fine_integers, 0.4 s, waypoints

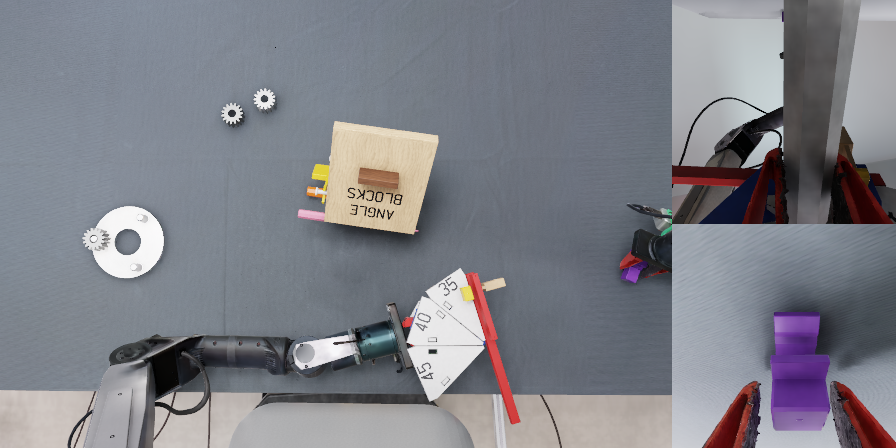R 292 -538 30, -31 15 -94, -43 -90 0, 35. L 208 -165 103, 24 -97 0, 97 24 0, 24. Camera 279 0 995, 11 1 -99, -2 -100 -1
29153,-53847,2991,-29421,6594,5269,3519,20827,-16493,10295,10324,13074,-10313,2397

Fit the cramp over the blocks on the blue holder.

28891,-53701,2312,-29403,6628,5276,3560,20823,-16471,10296,10252,13112,-10380,14
